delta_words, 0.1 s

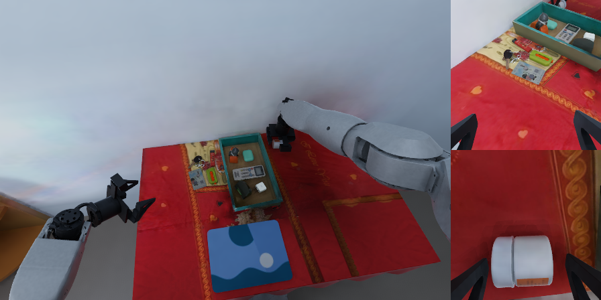R 229 826 578, -2 100 0, -100 -2 -1, 71. L -267 666 275, 59 50 63, 73 -1 -68, 89. Base. Head -8 56. Camera 856, -1 84 54, 100 1 0

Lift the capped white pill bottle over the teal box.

R right 1 down 1 away 1 tipaway 0 close 1 L tipaway 0 B500500500
